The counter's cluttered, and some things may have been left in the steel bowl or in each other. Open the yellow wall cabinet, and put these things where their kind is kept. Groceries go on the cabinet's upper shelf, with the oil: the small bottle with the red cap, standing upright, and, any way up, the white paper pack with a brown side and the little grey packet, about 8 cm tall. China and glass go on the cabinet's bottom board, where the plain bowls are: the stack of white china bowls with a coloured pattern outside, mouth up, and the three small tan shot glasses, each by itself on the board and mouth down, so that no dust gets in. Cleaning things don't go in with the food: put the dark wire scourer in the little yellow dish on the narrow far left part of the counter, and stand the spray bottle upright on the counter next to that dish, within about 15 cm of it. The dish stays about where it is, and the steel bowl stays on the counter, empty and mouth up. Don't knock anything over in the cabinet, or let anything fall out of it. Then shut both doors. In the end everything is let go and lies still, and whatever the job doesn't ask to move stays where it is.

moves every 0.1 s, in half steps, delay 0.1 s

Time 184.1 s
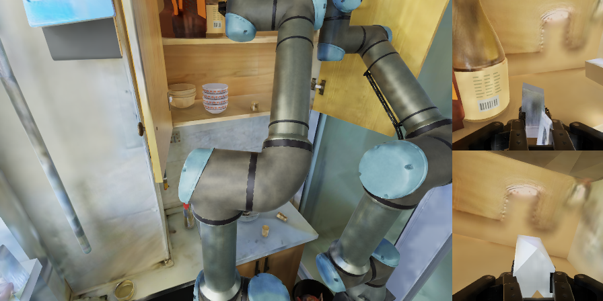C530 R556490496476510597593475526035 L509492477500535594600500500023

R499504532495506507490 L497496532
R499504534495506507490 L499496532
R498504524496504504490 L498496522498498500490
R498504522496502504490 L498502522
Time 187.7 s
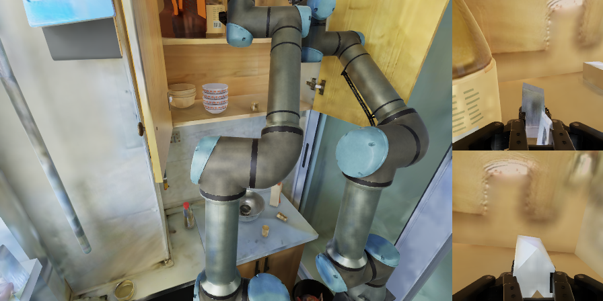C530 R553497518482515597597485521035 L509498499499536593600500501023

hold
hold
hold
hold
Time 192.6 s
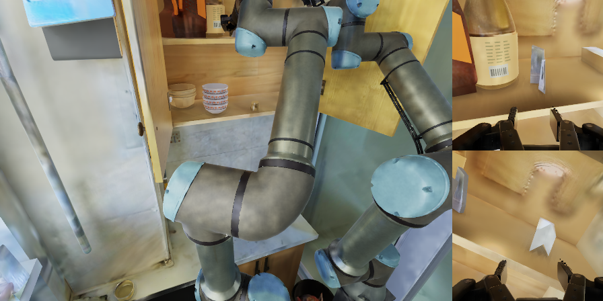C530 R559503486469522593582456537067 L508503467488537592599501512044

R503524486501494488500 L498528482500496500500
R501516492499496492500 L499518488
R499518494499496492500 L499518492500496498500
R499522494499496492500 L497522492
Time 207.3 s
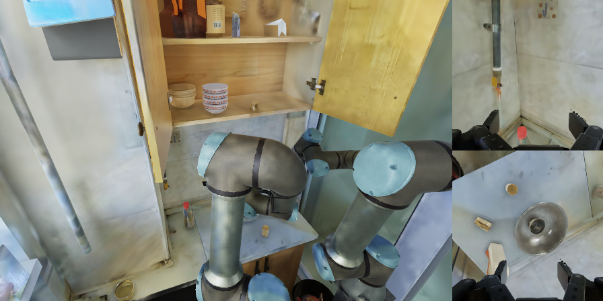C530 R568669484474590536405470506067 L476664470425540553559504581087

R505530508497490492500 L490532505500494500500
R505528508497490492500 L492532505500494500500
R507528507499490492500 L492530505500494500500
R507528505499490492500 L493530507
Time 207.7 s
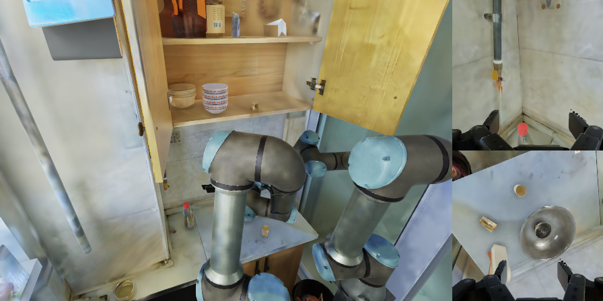C530 R569674485476591533403475500067 L474670471424540551557504582087

R504520504499494494500 L494520505
R504522504497494494500 L492522505500496502500
R502524504497492494500 L494524505
R505530506497490492500 L490532505500494502500
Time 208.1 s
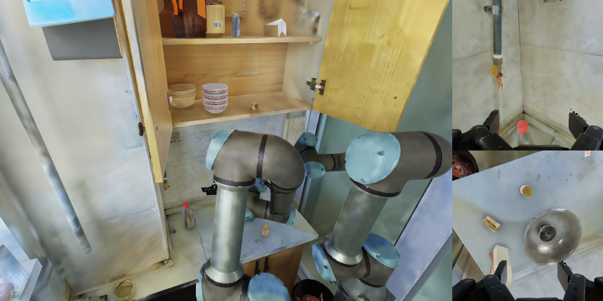C530 R570678486478593531402478496067 L473675472422539549555504584087

R507528507497490492500 L492530505
R505528508497490492500 L490532505500494500500
R505528508497490492500 L492530505
R507530507499490492500 L490532505500494500500
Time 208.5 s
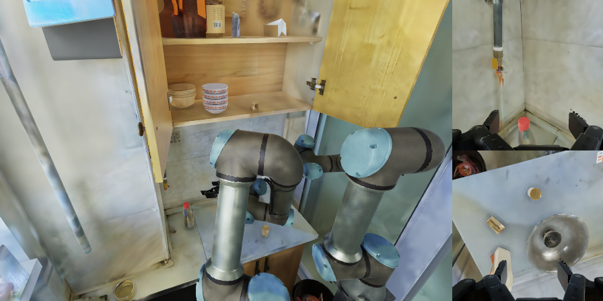C530 R571684487481594528402483490067 L472680473421539547552504585087

R504520504499492494500 L494522505
R504520504499492494500 L494522505502496502500
R504524504497492492500 L494524505502496502500
R505530506497490492500 L490532505
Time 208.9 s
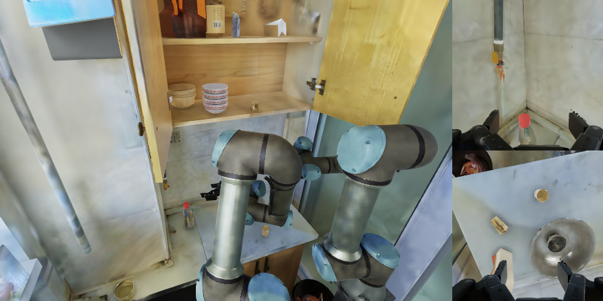C530 R572688488483595526402487485067 L471685474419539545550504586087

R505528506497490492500 L490530505500496500500
R505528506497490492500 L490530505500496500500
R505528508497490492500 L492532505500494500500
R505530508497490492500 L492532505
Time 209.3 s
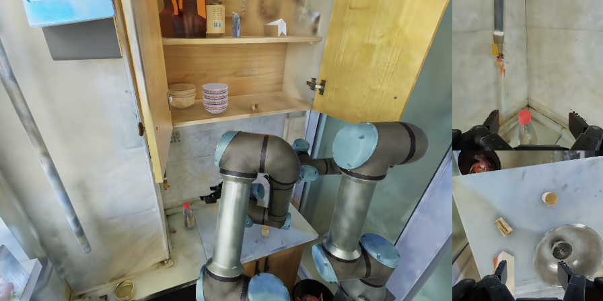C530 R573693489487596524403492479067 L469691475418538543548504588087

R505520506499492494500 L494522503500496502500
R504520504499492494500 L494522503
R504522504497492494500 L492524503502496502500
R504532504497490492500 L490532505502496500500
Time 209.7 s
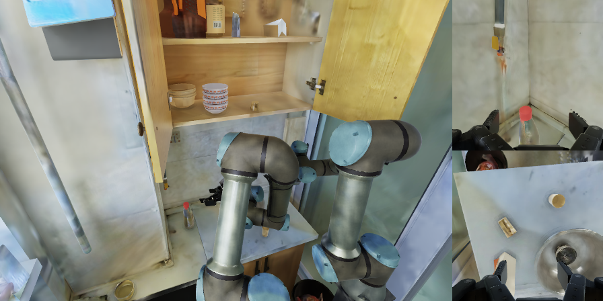C530 R574697491489597522404495474067 L468695475417537541546504589087

R505530508497490492500 L490530505502494500500
R505530508497490492500 L490532505
R507528505497490492500 L492532505500496502500
R507528505497490492500 L490532505500496502500
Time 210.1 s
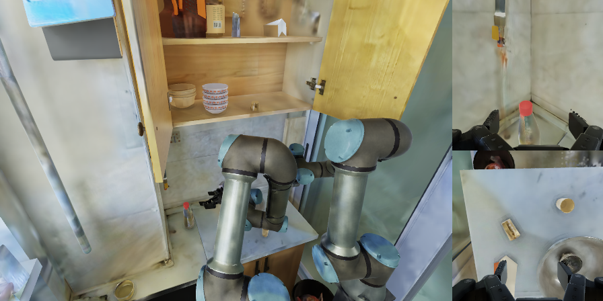C530 R575703492492598520405499468067 L467701476416537539543503590087

R504520504499492494500 L494522503
R502522504498492496500 L492522503500496500500
R502524504497492494500 L492524503
R507530505497490492500 L490532505500496502500
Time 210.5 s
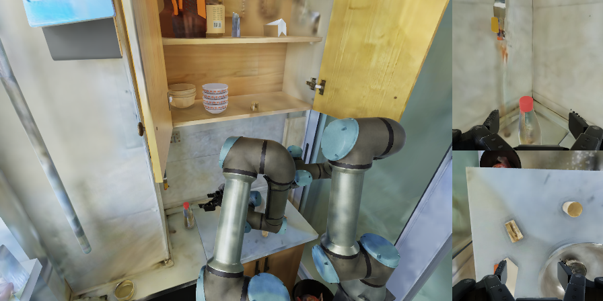C530 R576707493495598518407502463067 L465706477415537537541503591087

R507528507499490492500 L492532503502496502500
R507530507497490492500 L492530505
R505530506497490492500 L490530503502496500500
R505530506497490492500 L490532505500496502500
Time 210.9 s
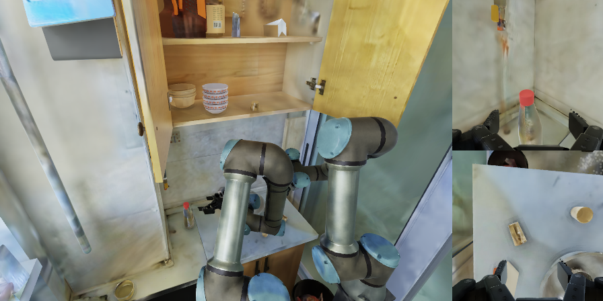C530 R578713494499599516410506457067 L464711478414536536539503592087

R504520504500492496500 L492524503
R505522506498492496500 L492524503500496502500
R505524506497492494500 L492524503
R507532505497490492500 L490530503500496500500
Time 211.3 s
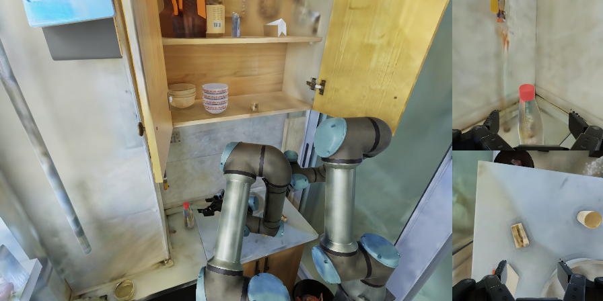C530 R578717495501599515412508452067 L463716479413535534537503593087

R507530505497490492500 L490530503500496500500
R507532505497488492500 L490532503502496502500
R505530506497488492500 L490532503502496502500
R505532506497488492500 L490532503
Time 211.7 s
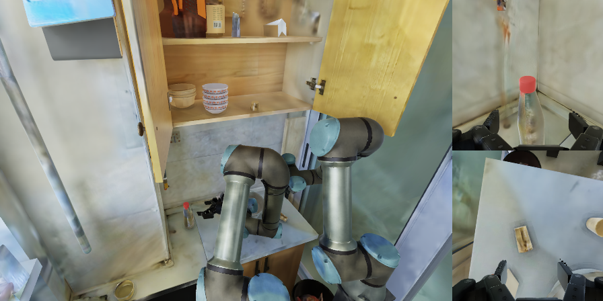C530 R580723496505599514416511446067 L461722480412534532535502594087

R505522506500494496500 L492522503500496500500
R504522504500494496500 L492522503
R504524504498492496500 L490522503502496502500
R506532503495490494500 L488528503
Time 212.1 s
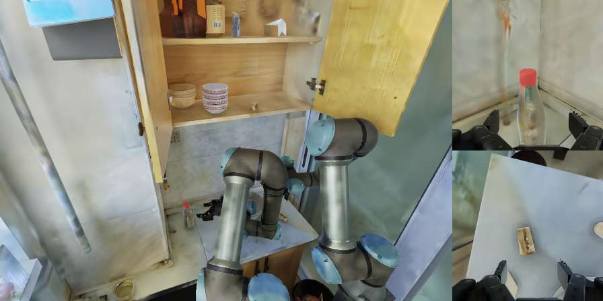C530 R581727497507599513419514442067 L459726480411534530533502594087

R507532505497490494500 L490530503502496502500
R507532505497490494500 L490528503
R507532505497488492500 L490528503500496500500
R505530506497490494500 L490526503500496502500
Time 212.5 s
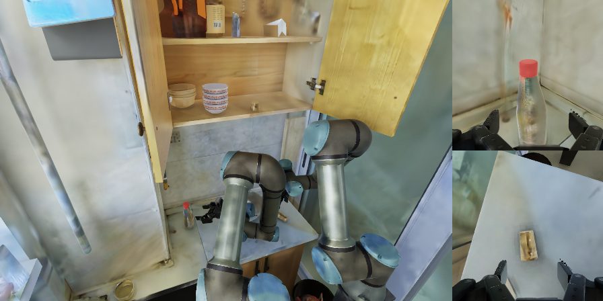C530 R582733498510599512424515437067 L458731481410533529531501595087

R504528504497490494500 L490526503
R502516504500494498500 L494516501
R502514502500496498500 L494514499
R502516502500498498500 L494514501500498500500
